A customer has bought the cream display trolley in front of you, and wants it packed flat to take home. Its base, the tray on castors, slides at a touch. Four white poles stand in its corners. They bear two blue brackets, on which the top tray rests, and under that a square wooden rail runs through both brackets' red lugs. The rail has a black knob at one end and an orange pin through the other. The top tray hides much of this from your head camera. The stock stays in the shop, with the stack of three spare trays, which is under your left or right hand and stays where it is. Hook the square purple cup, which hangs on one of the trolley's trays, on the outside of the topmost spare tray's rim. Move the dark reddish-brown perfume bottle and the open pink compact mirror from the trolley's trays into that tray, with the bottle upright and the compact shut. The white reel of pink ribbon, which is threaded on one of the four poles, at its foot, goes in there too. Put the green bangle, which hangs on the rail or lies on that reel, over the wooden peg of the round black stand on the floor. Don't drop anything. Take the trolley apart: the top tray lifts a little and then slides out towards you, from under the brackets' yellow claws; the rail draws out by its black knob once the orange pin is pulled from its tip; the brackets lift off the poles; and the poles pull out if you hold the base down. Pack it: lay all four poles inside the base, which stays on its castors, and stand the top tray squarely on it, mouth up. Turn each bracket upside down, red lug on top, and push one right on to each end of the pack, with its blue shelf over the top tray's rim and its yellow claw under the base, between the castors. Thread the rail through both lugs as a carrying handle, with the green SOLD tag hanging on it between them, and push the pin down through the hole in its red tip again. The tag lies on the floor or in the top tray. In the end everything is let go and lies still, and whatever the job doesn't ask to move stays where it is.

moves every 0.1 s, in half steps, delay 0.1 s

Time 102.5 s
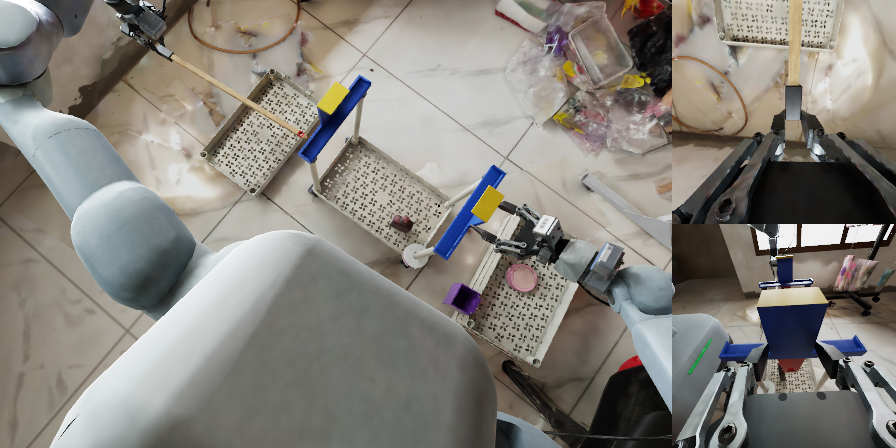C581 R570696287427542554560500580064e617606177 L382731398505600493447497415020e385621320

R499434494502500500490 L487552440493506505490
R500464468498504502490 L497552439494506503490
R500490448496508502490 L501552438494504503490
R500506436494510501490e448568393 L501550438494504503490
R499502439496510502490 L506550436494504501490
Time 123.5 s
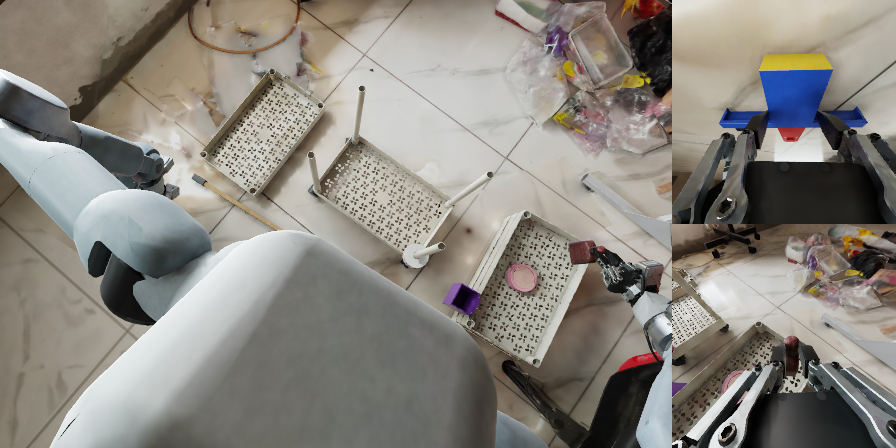C581 R658738272488564576599500515018e605649163 L370790289487590458596500471064e376633308

L498504496498500500521
L498502498498500500507e507502507
hold
hold
L504500502
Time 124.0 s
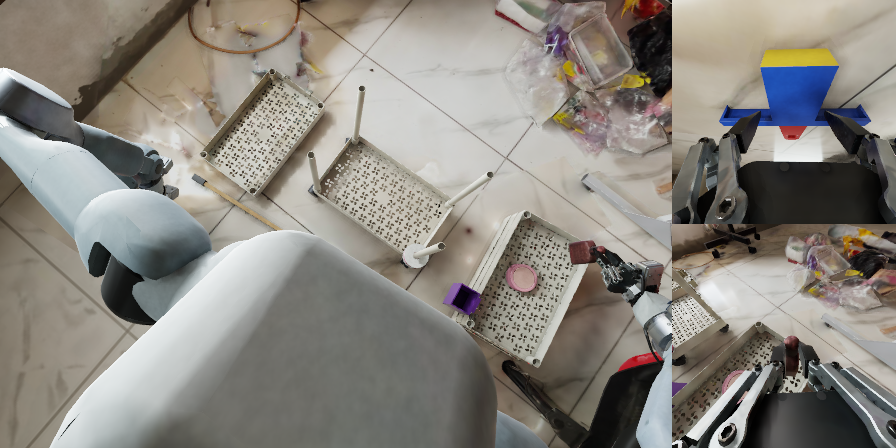C581 R658738272488564576599500515018e605649163 L369791288487589457596500471086e377633309

L506500501
L504500500
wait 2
R500520500 L505476511
R500542500 L508450519
R498556498 L509438527
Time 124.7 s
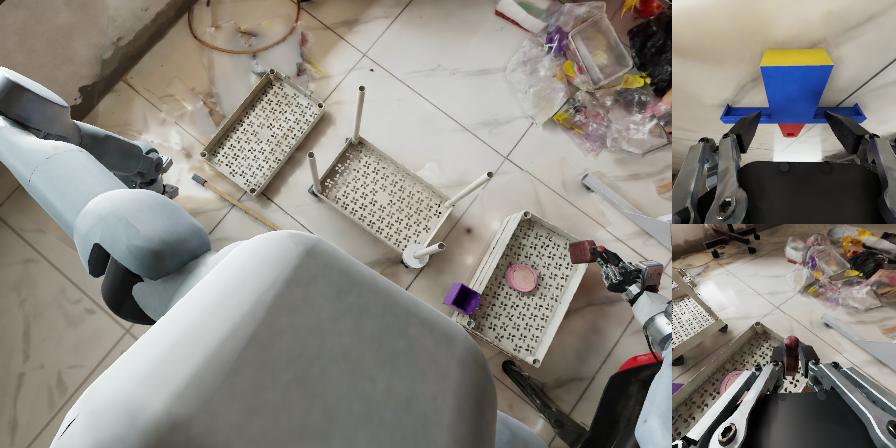C581 R658740272489564576599499515018e605650164 L369788289487589457596500472086e376631308

R500558496 L517438526
R502546496 L516464518
R502534498 L509488507
R500520498500500500528 L504500500
R500510498500500500528
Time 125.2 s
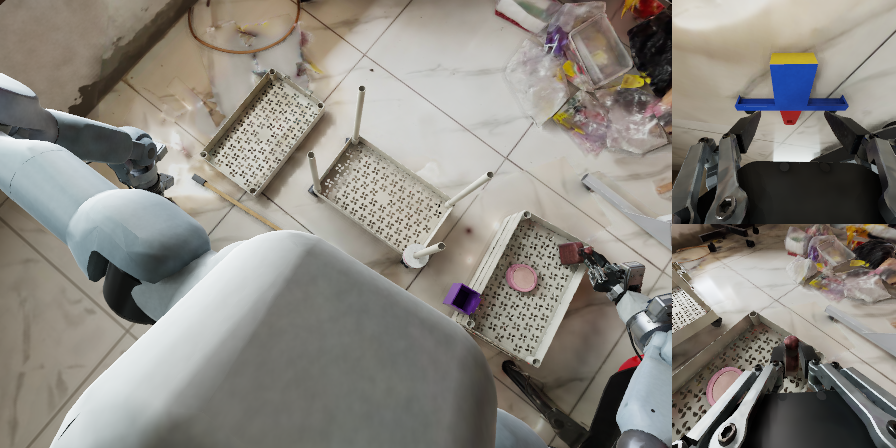C581 R658751272488564576599500515019e604657169 L371778293487589457596500472086e372623305

R500506498500500500524
R498506498498500500508
R496506498
R496504498
R498504496
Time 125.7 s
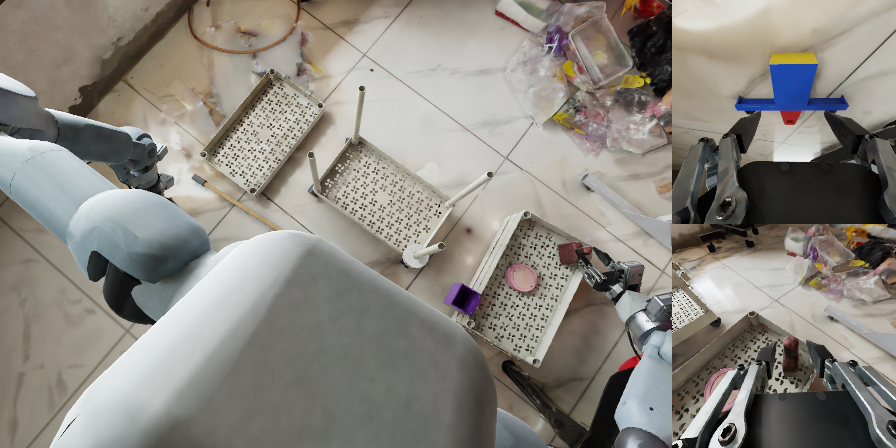C581 R658751273489564576599500515045e604657169 L371778293487589457596500472086e372623305

R498506496
R500480480
R502454466
R504458466
R485466470500494500540
R470464466500490502540
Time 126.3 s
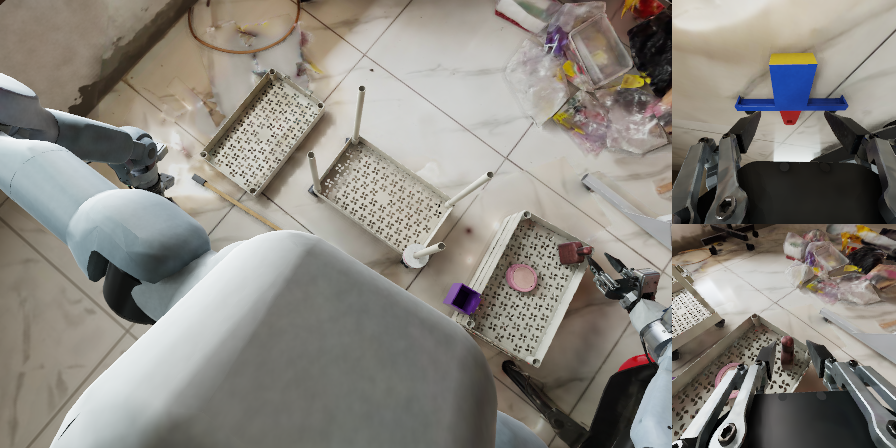C581 R659743268489564576599499515050e605651164 L371778293487589457596500472086e372623305

R451482472500484500539
R431504486500480500521
R418520492500478502510
R421520490498478502500
R422520493498480502500
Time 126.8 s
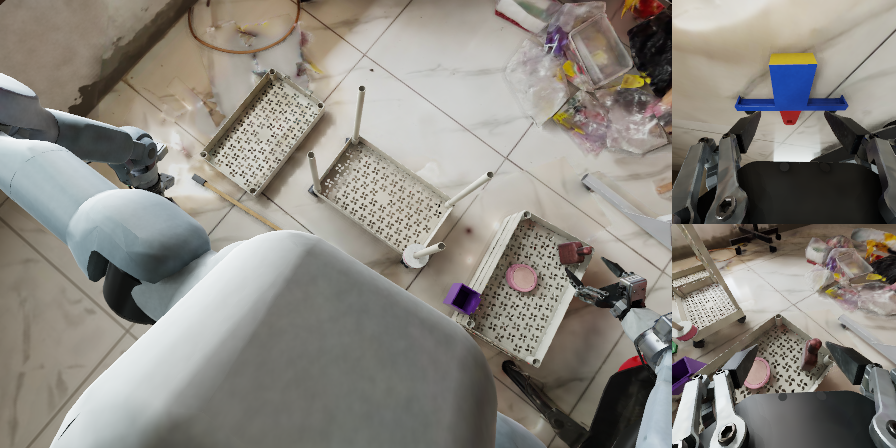C581 R646740264477563575596499530094e605646159 L371778293487589457596500472086e372623305

R424520495500480500500
R422522495500480500500
R422524497498480502500
R424522497498480502500e490518497
R423522501500480502500e490522499
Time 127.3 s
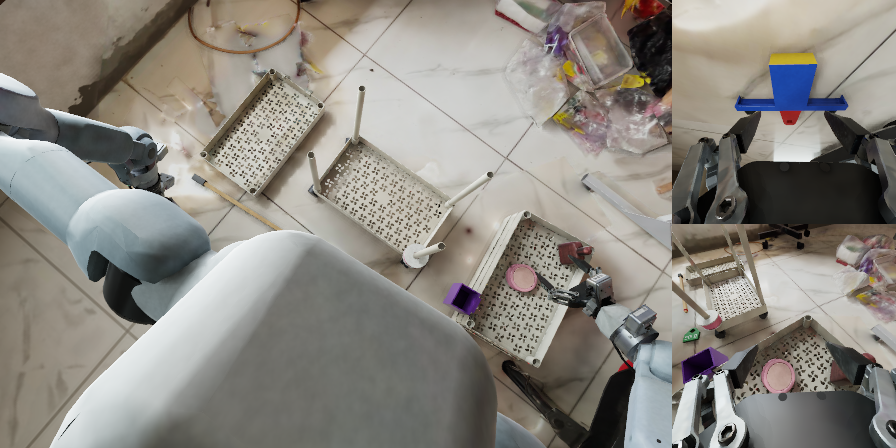C581 R628744264465563569589499546094e604646158 L371778293487589457596500472086e372623305

R423520503502480502500
R427520501500480502500
R425522501500482502500
R425520503500482502500
R425522501500480502500
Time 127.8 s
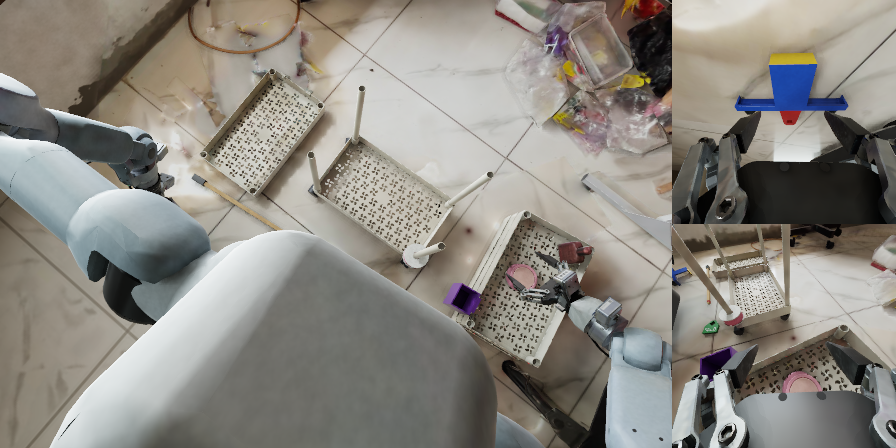C581 R611749265454562563580500560094e602650158 L371778293487589457596500472086e372623305

R423522501500480502500
R425520503502482502500
R425520501502482502500
R426522499500482502500
R423522501500480502500 Le505496509
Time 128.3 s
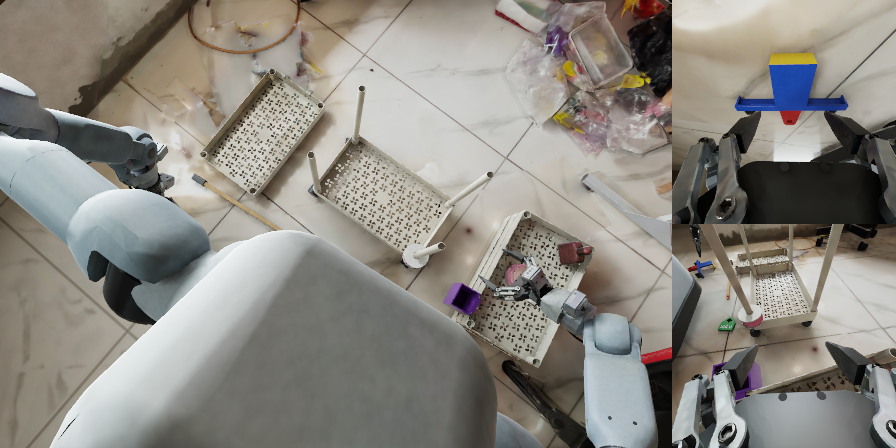C581 R594754265443562555570500572094e601655160 L371778293487589457596500472086e372623305

R425520501500482502500 Le507496509
R425518501502482502500
R426520499502482500500
R425520501502482502500
R432518500500484502500
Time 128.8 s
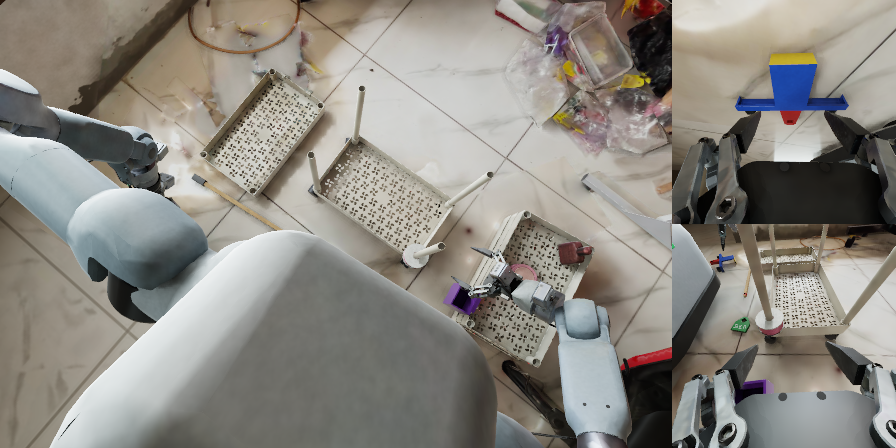C581 R576759266435561546558500582094e599660163 L371778293487589457596500471086e373622306

R444514499500486500500
R454512498500490500500
R472508499e490516503
R476508499500496502500e490516503
R474508497500494502500
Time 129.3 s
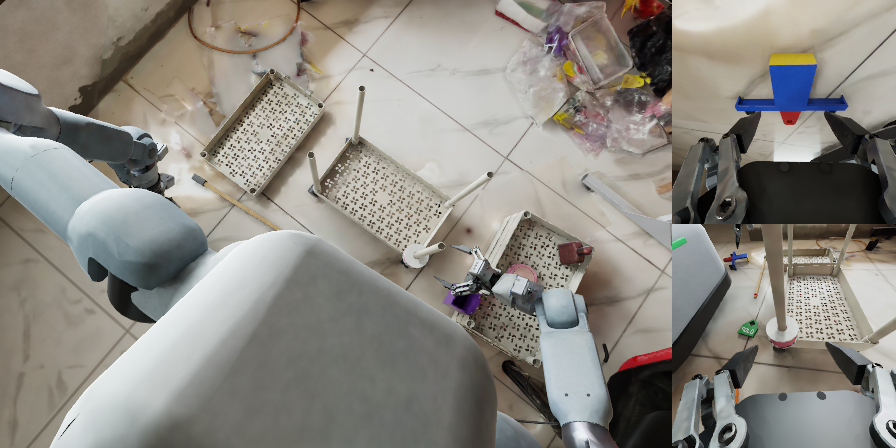C581 R565761266431560540550499587094e597664165 L371778293487589457596500472086e373622306

R474510497500494500500
R480508498
R480506498500496500500
R480506496
R480506498500496502500
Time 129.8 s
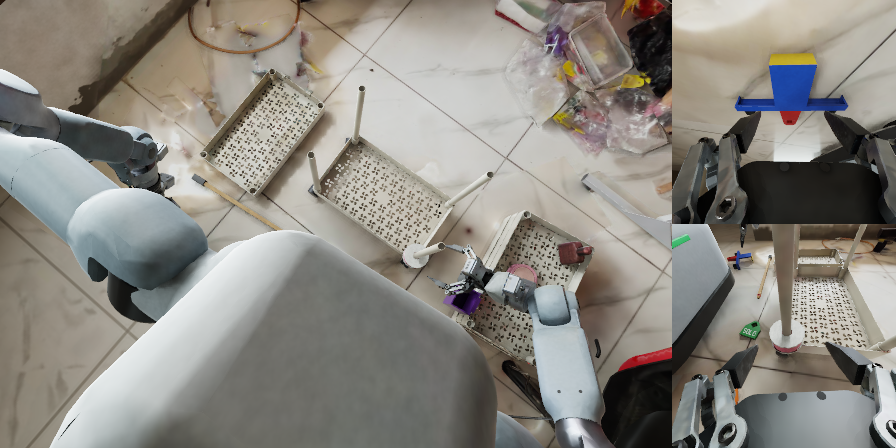C581 R561762266430560538547499588094e596666166 L371778293487589457596500472086e373622306

R480506498
R486506496
R495504495
R495504495
R495504495
R495504495
R495504495
R495504495
R496502498
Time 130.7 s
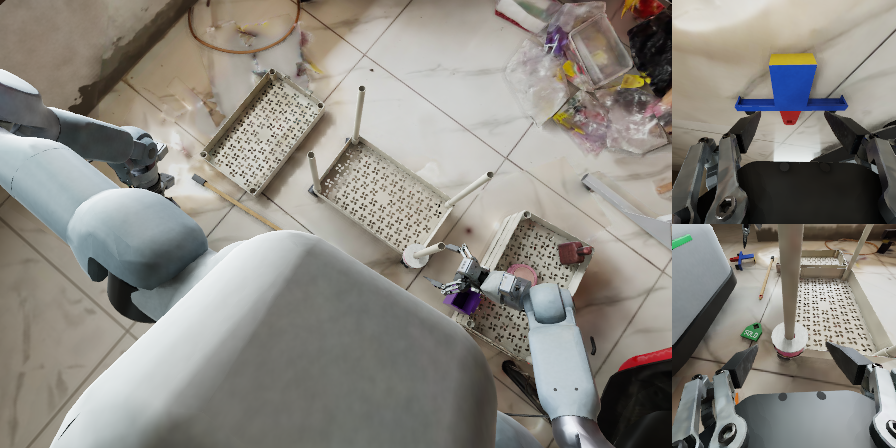C581 R559763266429560537546499589094e596667166 L371778293487589457596500472086e373622306

hold
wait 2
R485518506500498500500
R470536513
R464544518
R470544518
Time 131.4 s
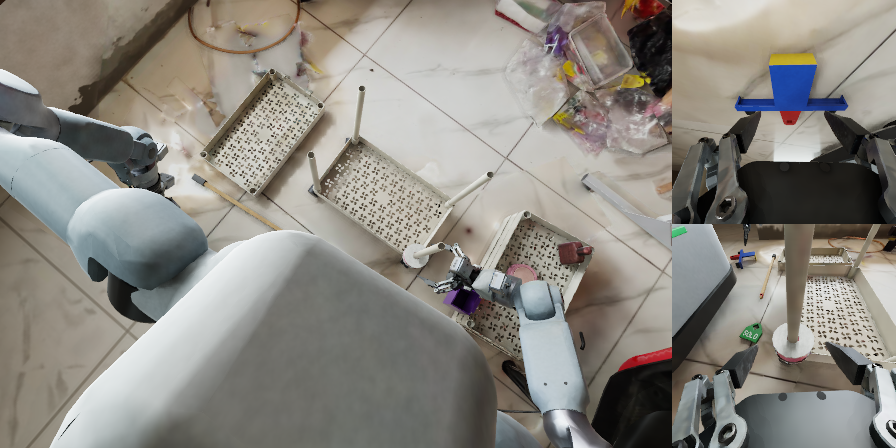C581 R554768268428560536545500589094e594671168 L371778293487589457596500472086e373622306

R478534515
R484524512
R495514507500500500460
R499506506500500500460
R504502502500500498460
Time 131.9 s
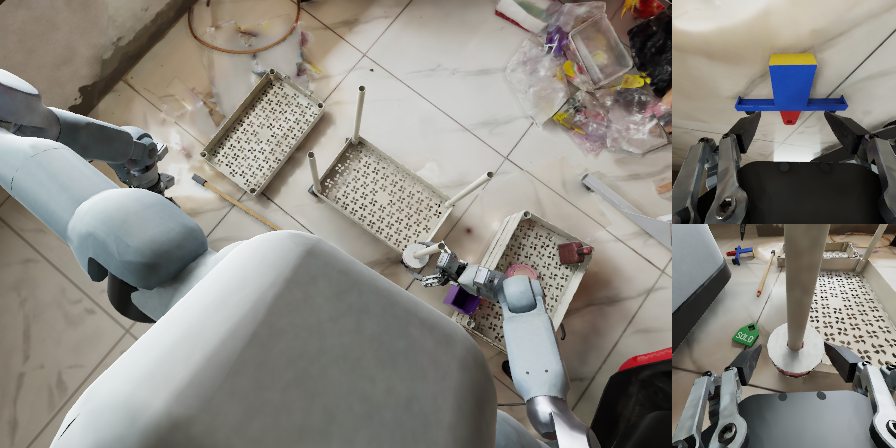C581 R549774270428559536545500589077e591676172 L371778293487589457596500472086e373622306

R502502500500500498463
R502502500500500500463
R502500500500500500463
R504502498
hold
R502468498
R502434498
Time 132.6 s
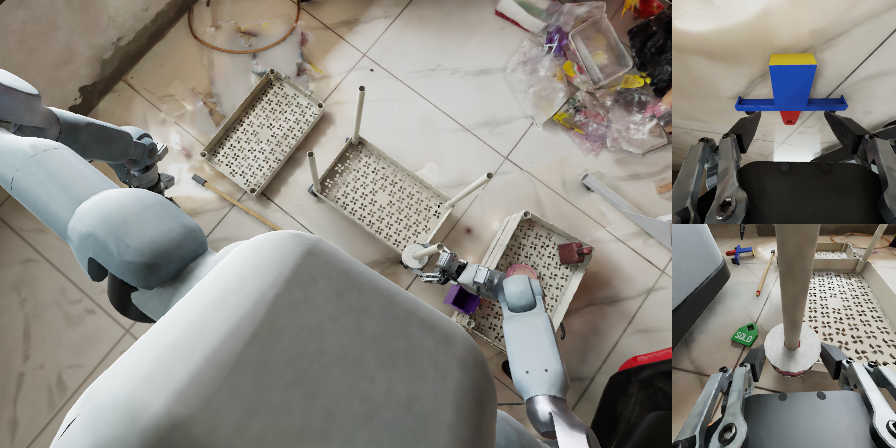C581 R549774270428560536545500589068e591675171 L371778293487589457596500472086e373622306

R502412502
R500410504
R498412502
R498412502
R498412500
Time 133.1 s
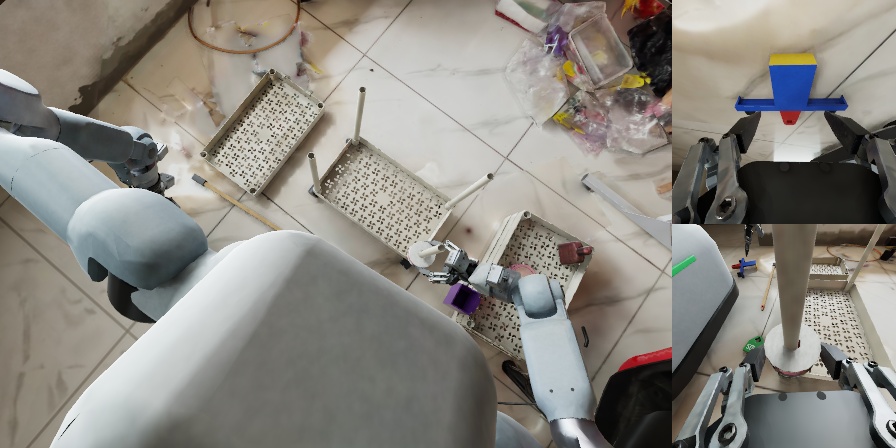C581 R549754270429560536545500589068e597665165 L371778293487589457596500472086e373622306

R498412500
R498414500e513462479
R500414502e512464481
R500414502
R500414502
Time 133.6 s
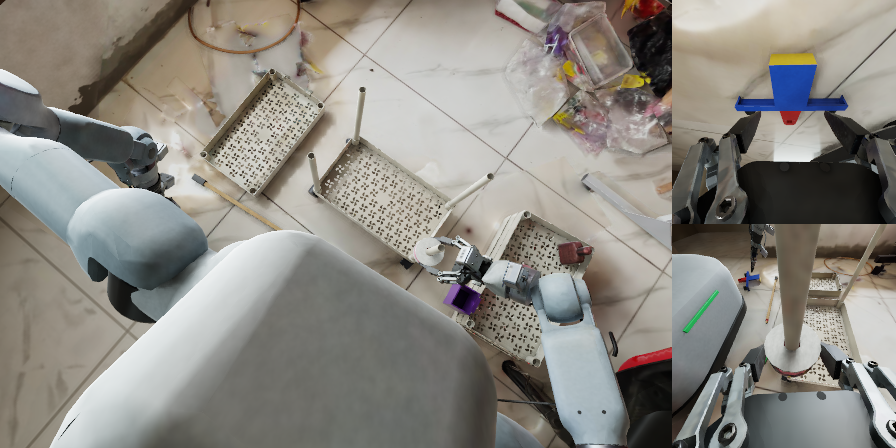C581 R549733270428560536545500589068e601654160 L371778293487589457596500472086e373622306

R498414500
R500414500
R502414500
R502412502
R502412504
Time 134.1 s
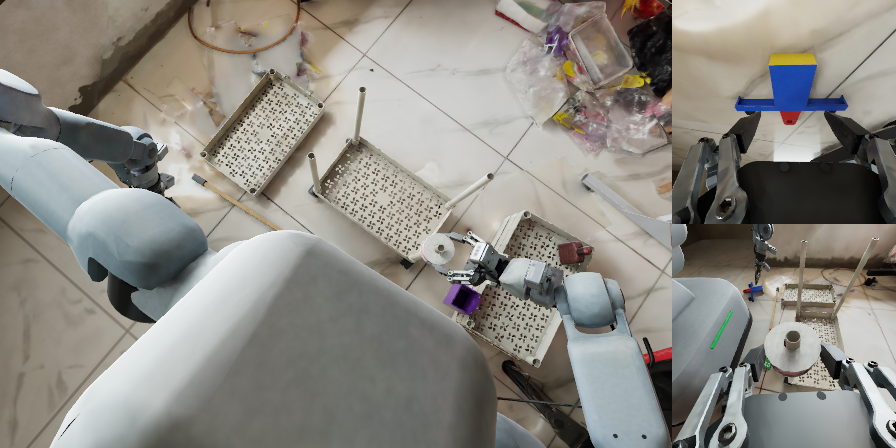C581 R549712270428559536545500589068e605642156 L371778293487589457596500472086e373622306

R502412504
R522430505505504507490
R543448507510508513490
R566490502510512517490
R575516497510514517490
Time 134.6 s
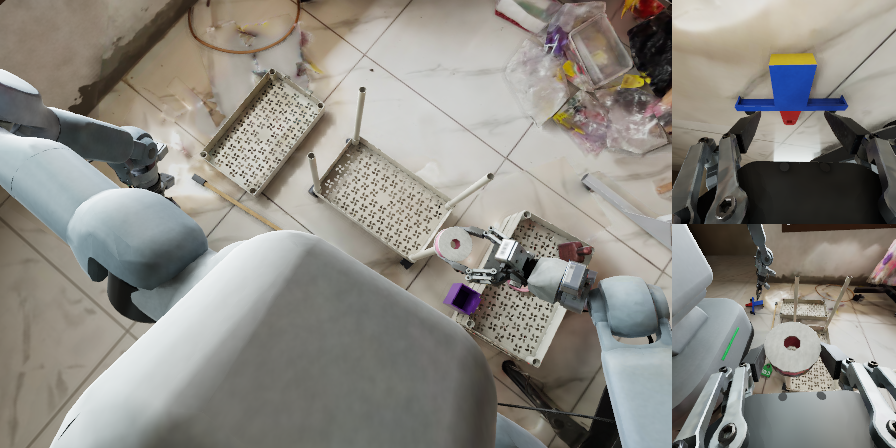C581 R554694271425552541547498588068e606630154 L371778293487589457596500472086e373622306

R574540489508514515490
R566548484507514513490e491520491
R560550483505514513490
R558550483505514511490
R558554483505516509490
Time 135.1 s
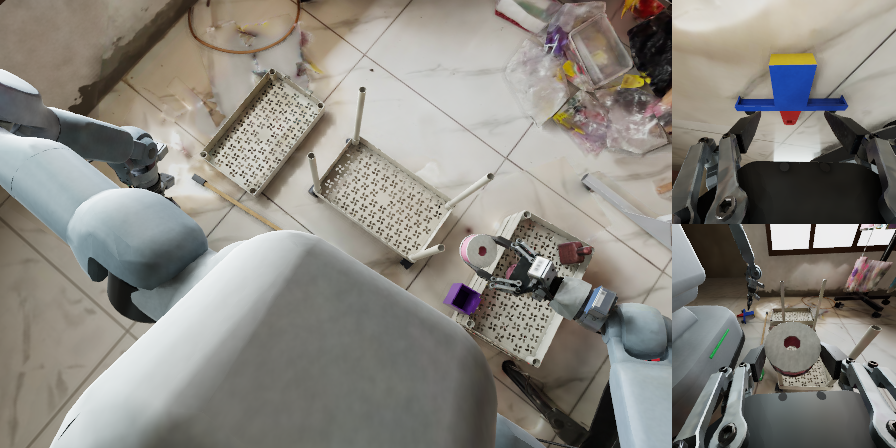C581 R569703269424538553557498582068e605632152 L371778293487589457596500472086e373622306

R555554482503516508490
R549558478501516506490
R551558478502518504490
R549558478499518506490
R549558478498522504490
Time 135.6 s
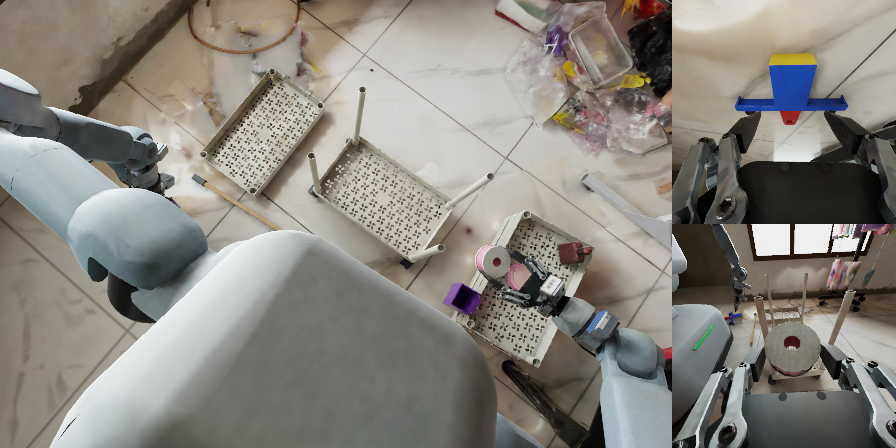C581 R581716264430532564567499574068e602639150 L371778293487589457596500472086e373622306

R549558476498524502490
R546556473498524502490e474526481
R546556473498524502490e470532478
R550554474496526502490
R552554470494530501490
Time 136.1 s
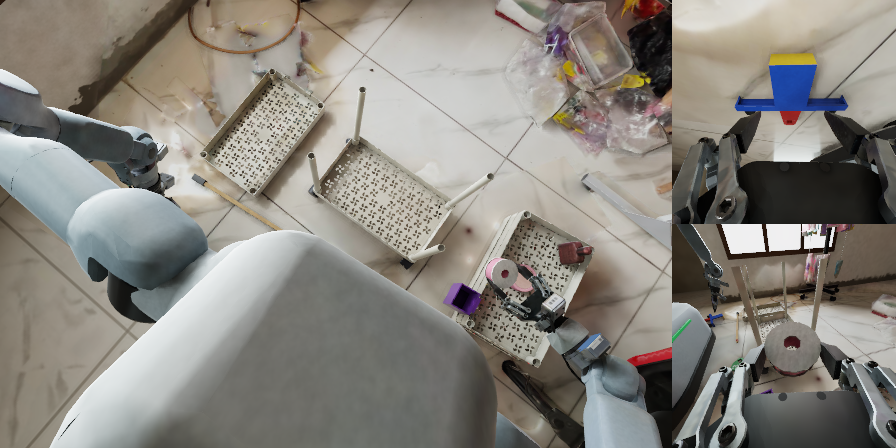C581 R592730259444532576581502559068e597645147 L371778293487589457596500472086e373622306

R550552470492532499490
R545552465490534499490e470502468
R545548465488534499490e464506465
R543548463486536498490
R545544463486534496490
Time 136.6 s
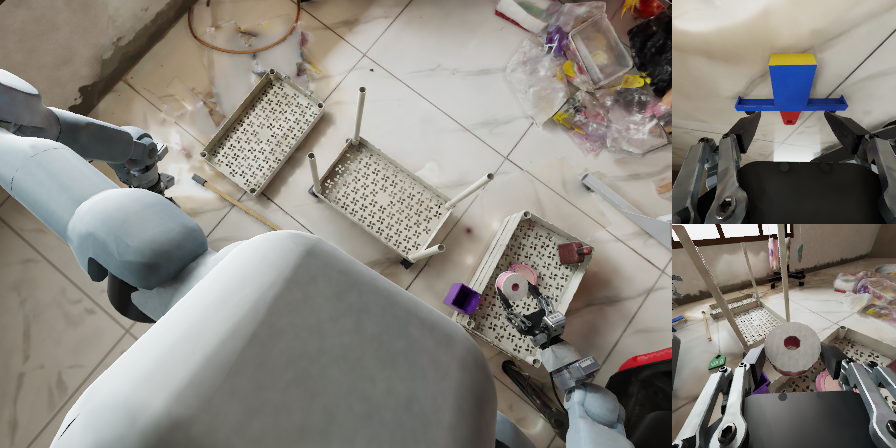C581 R605743251469539587595504532068e591645140 L371778293487589457596500472086e373622306

R537544458484532496490
R540542456482534496490e473486471
R534540456480534496490e471484470
R536538456480534496490
R525544463482524496490
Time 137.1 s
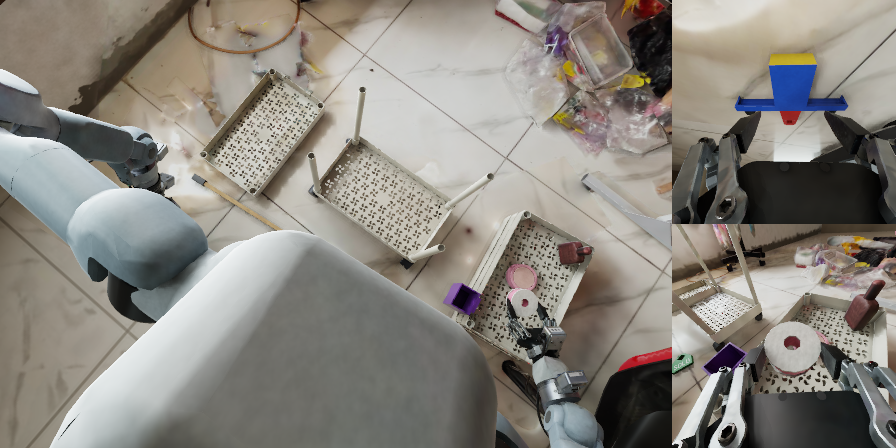C581 R616754241499553585600503500068e586642134 L371778293487589457596500472086e373622306

R518546472486518496490
R510532485492510497490
R504528497
R506530503
R504532500
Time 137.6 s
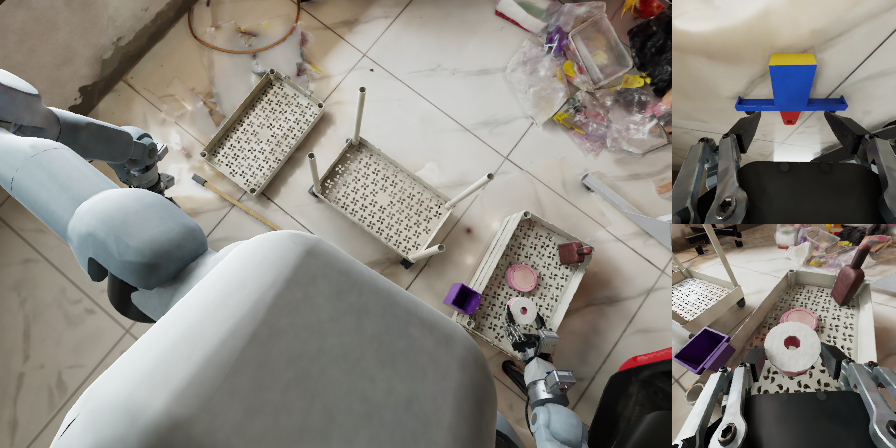C581 R619764236509560580599500489068e583644133 L371778293487589457596500472086e373622306

R504524500
R506520501
R506514503
R504512502
R504512500
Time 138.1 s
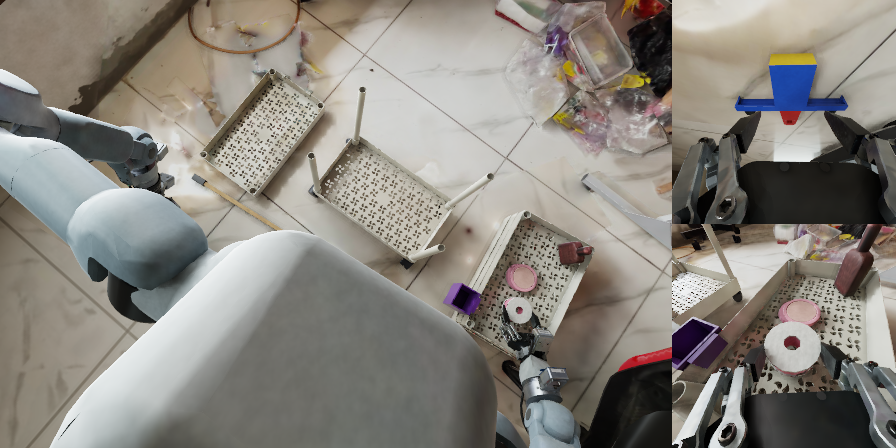C581 R619769236509560579599500489068e581650134 L371778293487589457596500472086e373622306

R502514500
R504510500
R504504502500500500528
R504502502500500500528
R502502502500500500524
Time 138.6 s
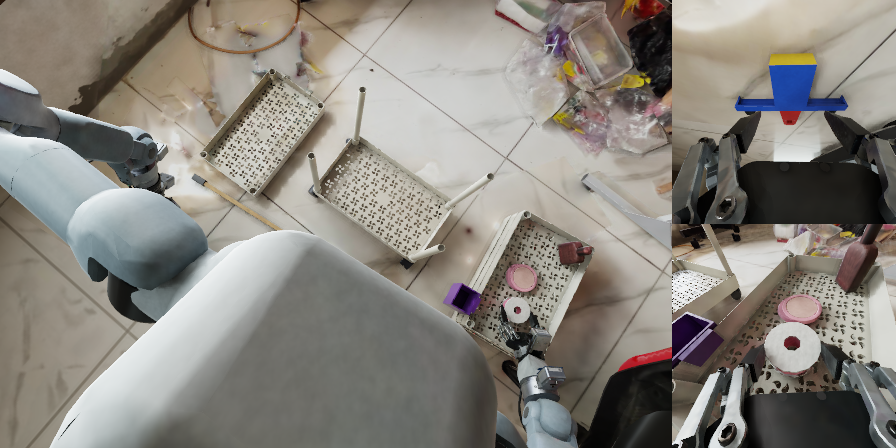C581 R619772236509560579599500489078e580652135 L371778293487589457596500472086e373622306

R502502500500500500508
hold
hold
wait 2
R501472492 L524500505510504499460
R500442484 L547500510518506500460
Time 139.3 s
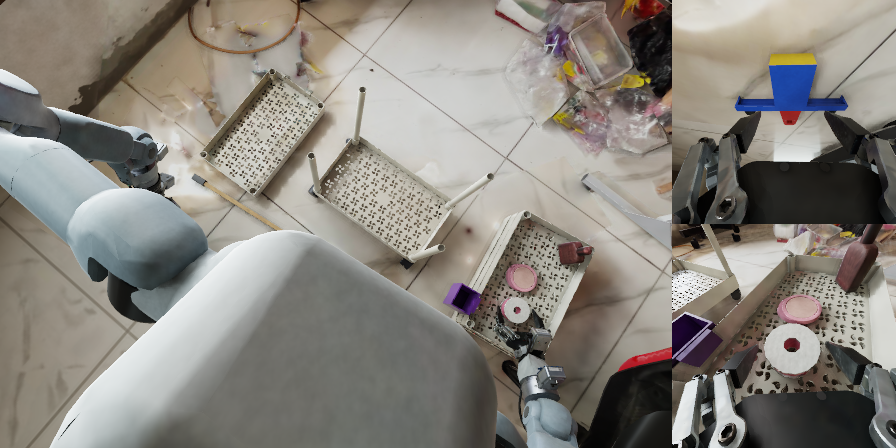C581 R619771235509560579599500489094e580651135 L371779294487590458596501471082e373622306

R500444486 L552498502514506498470
R484450498500496500460 L560498507515508496488
R475448507500494500460 L563496514521508496500
R464460534498486500460 L577494511523510493500
R455482553498480500460 L579492510523512493500
